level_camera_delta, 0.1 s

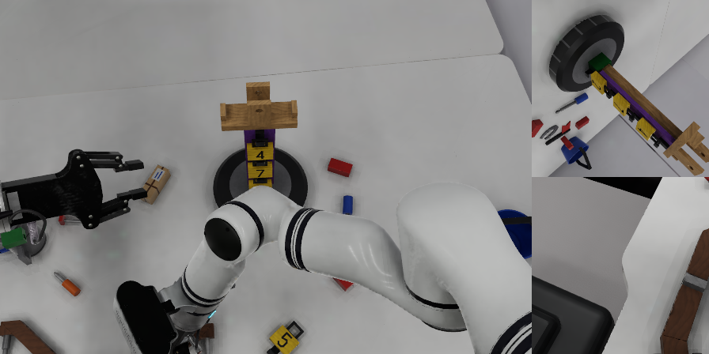R -156 776 115, -41 87 -27, -53 1 85, 26. L -160 539 278, 88 30 37, -6 -70 71, 29. Camera 799, 0 89 46, 100 0 0

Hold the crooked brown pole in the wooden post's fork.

R500500499500500500483 L500500500500500500499
